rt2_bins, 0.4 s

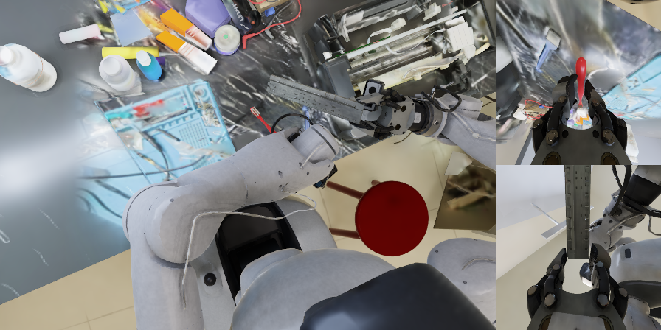R 323 -232 293, 37 91 20, -80 42 -42, 43. L 316 -117 64, 13 -5 -99, -37 92 -9, 13. Camera 332 79 1039, -4 -10 -99, -35 -93 10

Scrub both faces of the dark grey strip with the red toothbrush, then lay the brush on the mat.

0 122 138 121 95 84 157 255 124 145 147 114 140 117 255
